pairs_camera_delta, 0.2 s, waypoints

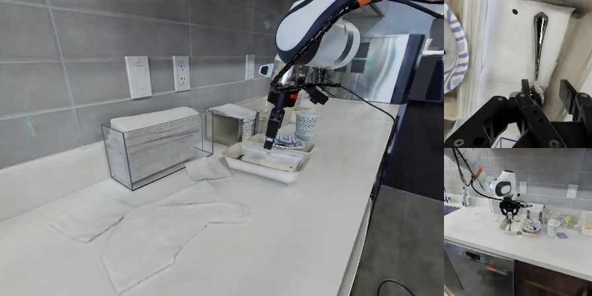R 135 -16 664, -18 89 42, -30 35 -88, 39. Camera 329, 1 -92 -38

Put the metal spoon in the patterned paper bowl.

position x=-9 y=+31 z=+12 grip=-10
